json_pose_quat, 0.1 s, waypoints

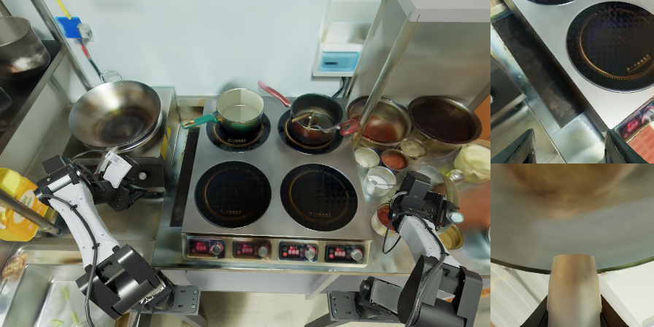R 226 -534 347, 5 -96 -26, 77 -12 63, 26. L 247 370 407, 57 -42 -71, -58 -81 1, 48. Camera -131 45 1083, 57 3 -82, 4 -100 -1
{"right": {"position": [0.226, -0.534, 0.347], "rotation": [0.559, 0.711, 0.353, -0.240], "gripper": 0.026}, "left": {"position": [0.247, 0.370, 0.407], "rotation": [0.121, 0.881, -0.282, 0.361], "gripper": 0.048}}

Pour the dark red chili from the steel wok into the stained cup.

{"right": {"position": [0.228, -0.535, 0.366], "rotation": [0.558, 0.713, 0.354, -0.235], "gripper": 0.000}, "left": {"rotation": [0.118, 0.882, -0.281, 0.360], "gripper": 0.047}}
